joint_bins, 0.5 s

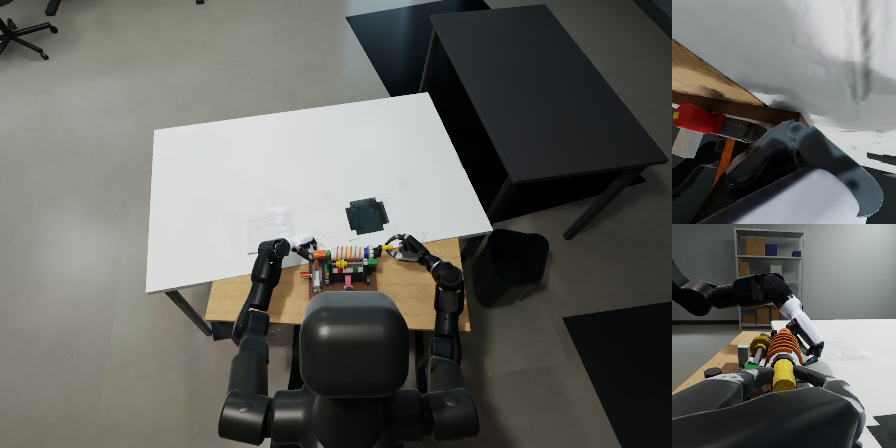R joints -33 -14 -14 18 -5 14 51, 522 -147 134, -4 100 1, 100 4 2, 15, tips -22 108 163, -23 145 179, -27 98 112, -47 103 114, -64 103 107. L joints -50 16 -11 34 42 8 -53, 544 88 21, -37 -75 -56, 93 -27 -25, 0, tips 47 119 155, 48 146 158, 42 111 103, 62 113 95, 77 117 89. Camera -90 27 1272, 52 -1 -85, -1 -100 0

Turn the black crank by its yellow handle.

116 128 129 161 128 107 124 0 128 128 128 128 128 128 128 128 128 128 128 128 128 128 128 128 128 128 128 127 127 128 0 128 128 128 128 128 128 128 128 128 128 128 128 128 128 128
